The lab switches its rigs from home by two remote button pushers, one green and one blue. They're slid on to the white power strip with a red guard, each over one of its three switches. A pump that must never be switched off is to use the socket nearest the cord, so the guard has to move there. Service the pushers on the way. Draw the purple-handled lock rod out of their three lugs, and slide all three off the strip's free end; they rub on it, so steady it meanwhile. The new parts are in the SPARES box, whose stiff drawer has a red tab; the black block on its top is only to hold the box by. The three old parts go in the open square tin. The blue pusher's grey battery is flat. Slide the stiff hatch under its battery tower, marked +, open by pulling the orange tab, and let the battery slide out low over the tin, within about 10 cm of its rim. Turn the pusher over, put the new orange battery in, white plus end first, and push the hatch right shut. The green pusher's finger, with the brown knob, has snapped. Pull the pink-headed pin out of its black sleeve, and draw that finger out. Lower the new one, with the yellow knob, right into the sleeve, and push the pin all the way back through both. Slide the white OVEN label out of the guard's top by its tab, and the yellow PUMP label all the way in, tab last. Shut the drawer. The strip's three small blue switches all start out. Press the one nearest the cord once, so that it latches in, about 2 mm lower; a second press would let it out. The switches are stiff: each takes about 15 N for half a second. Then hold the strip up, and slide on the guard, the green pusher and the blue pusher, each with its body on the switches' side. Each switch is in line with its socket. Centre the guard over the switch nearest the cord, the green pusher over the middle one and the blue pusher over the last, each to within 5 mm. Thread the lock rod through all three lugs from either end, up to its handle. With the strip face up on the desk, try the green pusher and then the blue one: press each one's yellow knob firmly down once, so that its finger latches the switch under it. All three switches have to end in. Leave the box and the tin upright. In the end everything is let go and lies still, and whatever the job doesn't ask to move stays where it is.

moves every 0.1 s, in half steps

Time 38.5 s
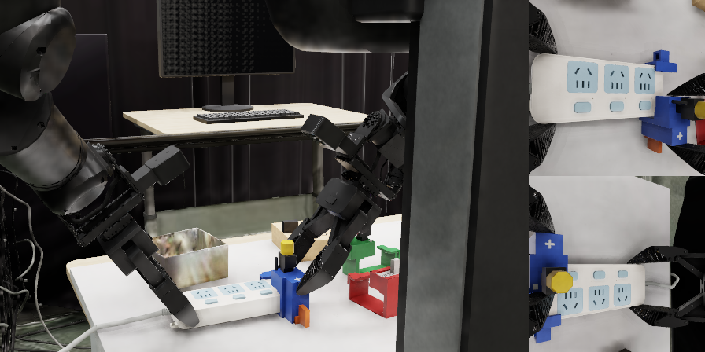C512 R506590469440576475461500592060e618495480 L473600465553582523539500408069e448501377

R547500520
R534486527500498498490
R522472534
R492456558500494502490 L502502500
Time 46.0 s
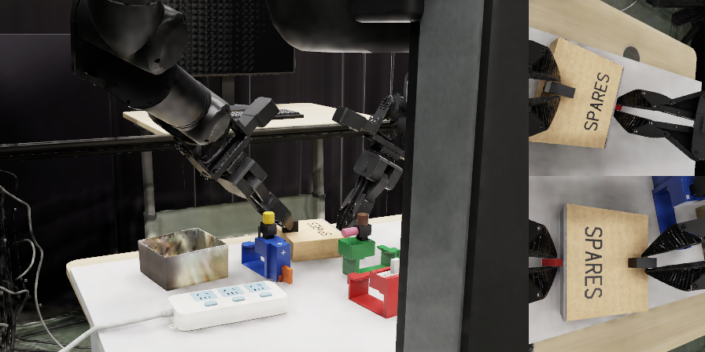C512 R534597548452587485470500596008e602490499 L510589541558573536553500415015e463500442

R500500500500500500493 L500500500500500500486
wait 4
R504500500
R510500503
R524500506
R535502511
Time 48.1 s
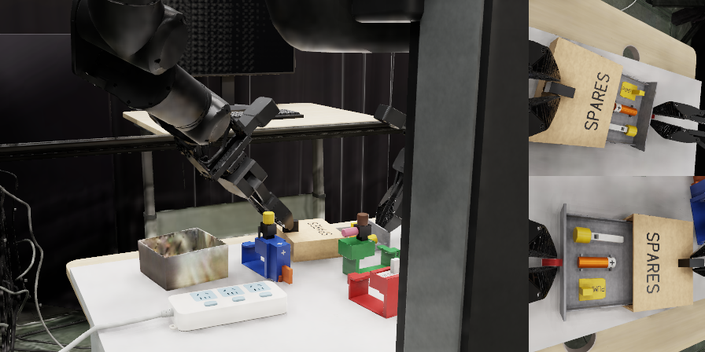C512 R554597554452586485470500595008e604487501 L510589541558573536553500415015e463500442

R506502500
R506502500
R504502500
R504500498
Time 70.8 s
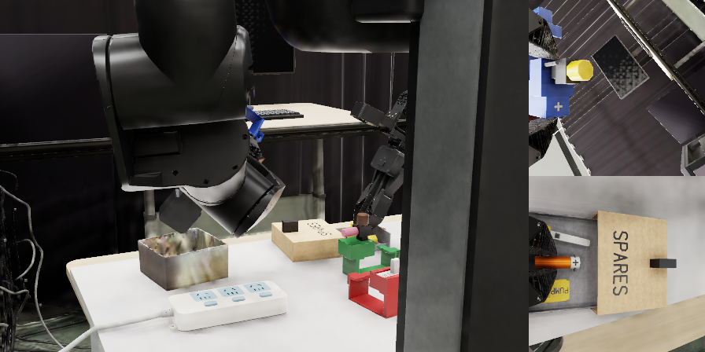C512 R543594551453587486470499595014e608488498 L476535524482485597426438476060e484509384

R494422500514488505490
R492406495521482508490
R476394494535474513490
R463390489543466515490
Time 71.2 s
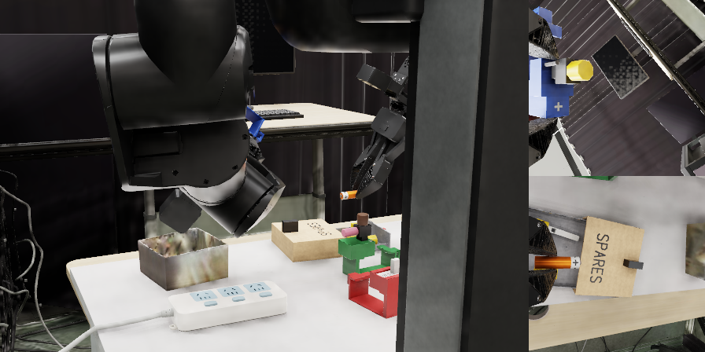C512 R540575551448586496457478588014e623480495 L476535524482485597426438476060e484509384

R440392477545462513490
R425398478549464510490
R414398473549464510490e523482490
R414400471550464508490e513492493
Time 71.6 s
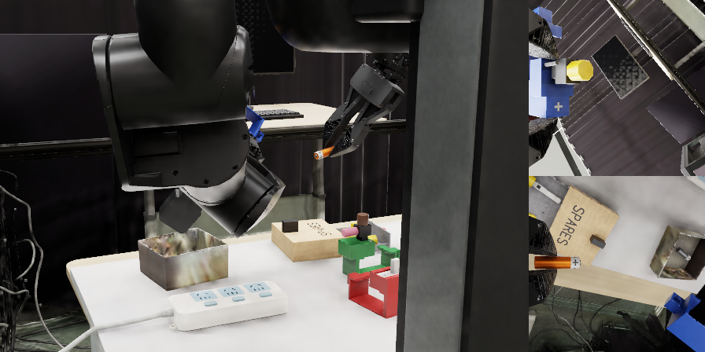C512 R525554548442581512440448560014e630474494 L476535524482485597426438476060e484509384

R412400473552466506490
R412398475552468504490
R410398473552468500490
R410398473554470498490
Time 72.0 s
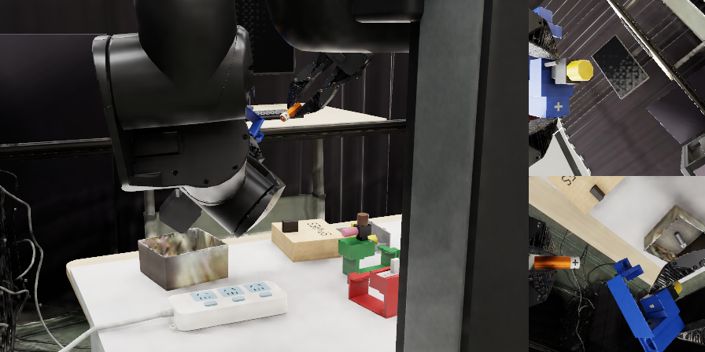C512 R508534544438573529430432521014e629474495 L476535524482485597426438476060e484509384

R406396473554470498490
R408398473553472494490
R418416474545478493490
R426434472538480497490
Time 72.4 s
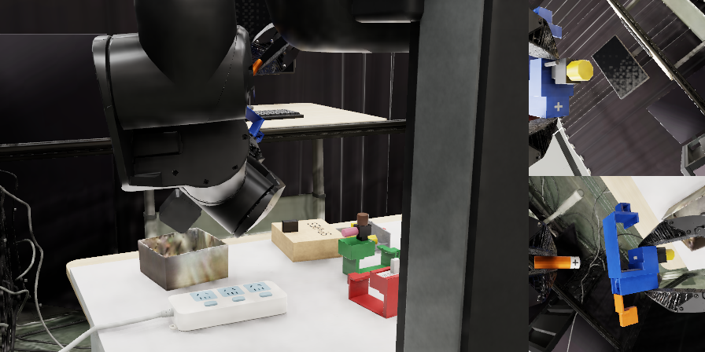C512 R491516539434563542426434483013e620479499 L476535524482485597426438476060e484509384

R446470474524488498490
R462496475514494497490
R472516476506496498490
R480526478
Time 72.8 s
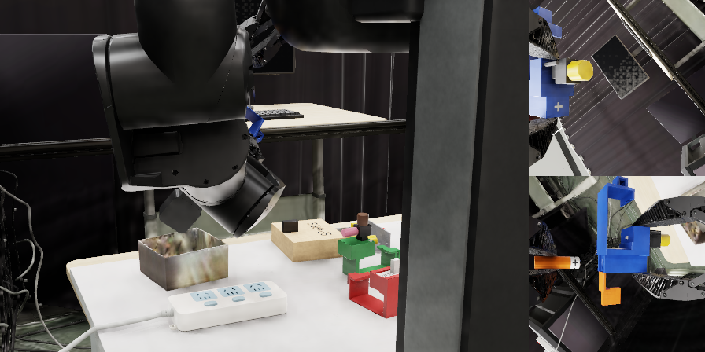C512 R484515535433559545427437473014e614483500 L476535524482485597426438476060e484509384

R487524485
R489520487
R494510494
R498506496
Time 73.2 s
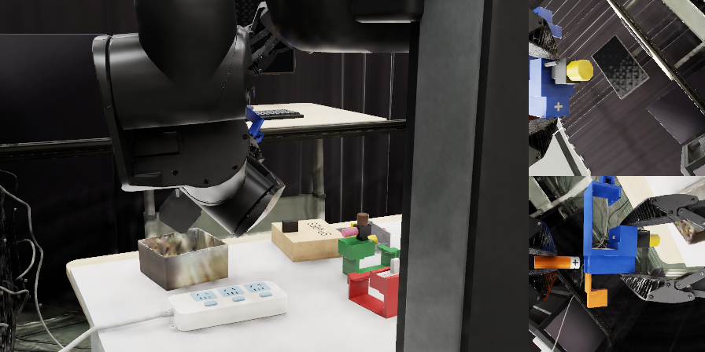C512 R482518533433559545427437473014e612485499 L476535524482485597426438476060e484509384

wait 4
R498500500
hold
R496500500
R494502500
R494504500
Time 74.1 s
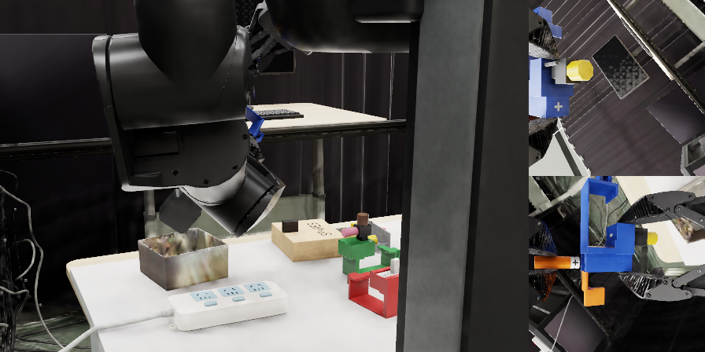C512 R481518532433559545427437473014e611486499 L476535524482485597426438476060e484509384

R496504500
R496504498
R494506496
R494510494
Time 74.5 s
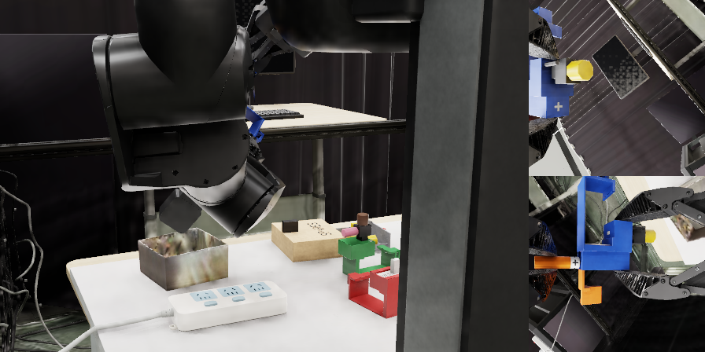C512 R480519531433559545427437473014e610487499 L476535524482485597426438476060e484509384

R496512494
R495514492
R493514491
R493516487
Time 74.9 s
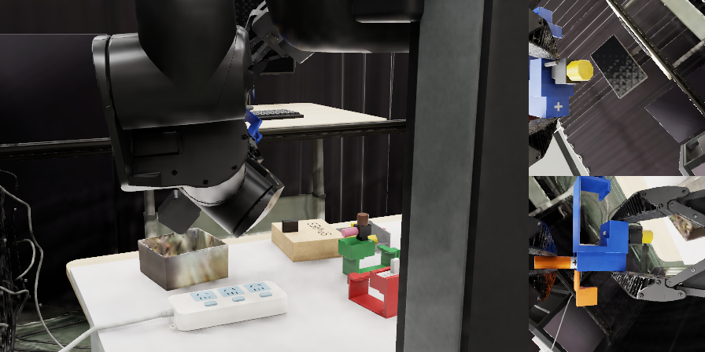C512 R479520531433558546427437473014e609488498 L475536524481486597426437476060e484509384

R493518485 L506498500
R495516486 L506496500
R497516486 L508494501
R497512488 L510494501
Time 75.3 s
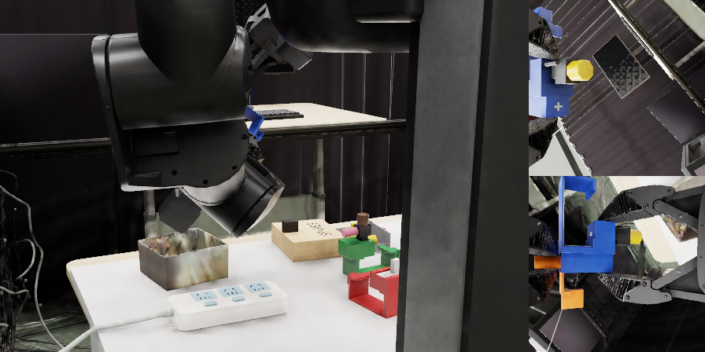C512 R478523529433559545427437473014e608489497 L476535524482485597426438476060e484509384

hold
L498504500
L498504500
hold
L498504500
L498504500
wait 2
R500500502500502498514
R500498502500502498513
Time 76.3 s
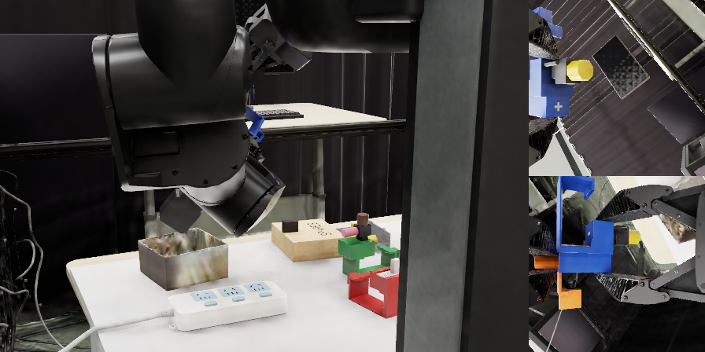C512 R478523529434560545426438474018e607489497 L476535524482485597426438476060e484509384

R500498500500500500511
R502500500500500500505
hold
hold
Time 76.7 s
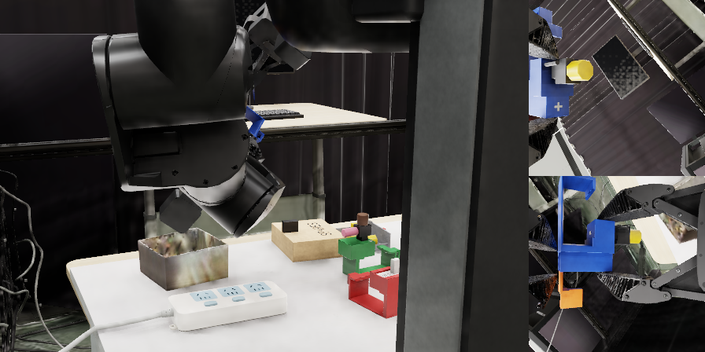C512 R478523529434560545426438474026e607489497 L476535524482485597426438476060e484509384

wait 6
R500498498
R502498498
R506492494
R509486489
R499476484498506496500
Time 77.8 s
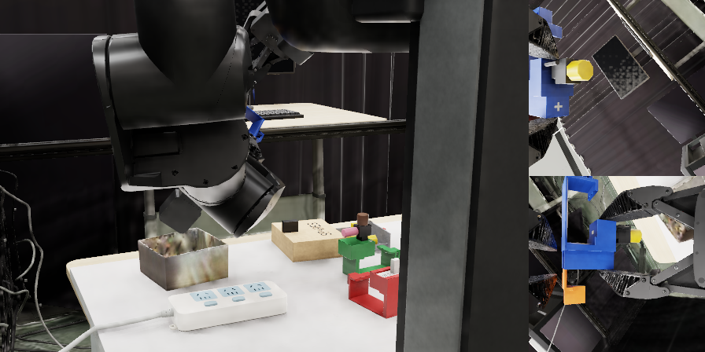C512 R479521527435561546425439475026e607489497 L476535524482485597426438476060e484509384

R491470481496510494500
R466460477496512496500
R454460478497516492500
R444462478495516492475
